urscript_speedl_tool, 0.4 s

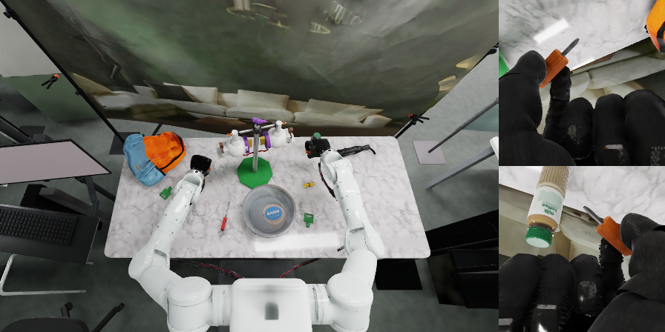R 292 1115 607, -42 91 -1, -7 -4 -100, 10, tips -14 -155 177, -14 -164 170, -14 -128 91, -2 -131 77, 6 -133 70. L -203 1154 534, 31 95 10, -20 -3 98, 11, tips -25 154 192, -10 159 185, -29 126 96, -17 127 82, -2 122 75. Camera 1313, 0 90 43, 100 0 0

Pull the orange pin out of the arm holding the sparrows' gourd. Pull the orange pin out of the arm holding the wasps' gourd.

speedl(in_tool([0.169, -0.013, 0.208, 0.11, 0.81, 0.13]), a=5) # right
rq_move(255) # right
set_thumb([0.000, 0.000, 0.000]) # right
set_index([0.000, 0.000, 0.000]) # right
set_middle([0.000, 0.000, 0.000]) # right
set_ring([0.000, 0.000, 0.000]) # right
set_little([0.000, 0.000, 0.000]) # right
speedl(in_tool([0.082, -0.013, 0.232, 0.06, 0.67, 0.05]), a=5) # left
rq_move(255) # left
set_thumb([0.000, 0.000, 0.000]) # left
set_index([0.000, 0.000, 0.000]) # left
set_middle([0.000, 0.000, 0.000]) # left
set_ring([0.000, 0.000, 0.000]) # left
set_little([0.000, 0.000, 0.000]) # left
